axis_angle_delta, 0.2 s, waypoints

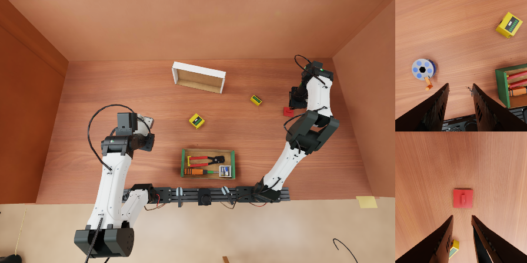R 421 -453 79, -2 -15 -99, -98 18 -1, 32. L 234 240 150, 33 -8 -94, -25 -97 -1, 41. Camera 39 25 878, 30 0 -95, -1 -100 0

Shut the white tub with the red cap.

right position: -0.4 -0.6 -1.0; rotation: -0.57 0.00 -0.82 1.8; gripper: 3.4
left position: 0.0 0.0 0.0; rotation: -0.29 -0.93 -0.23 0.3; gripper: 4.0
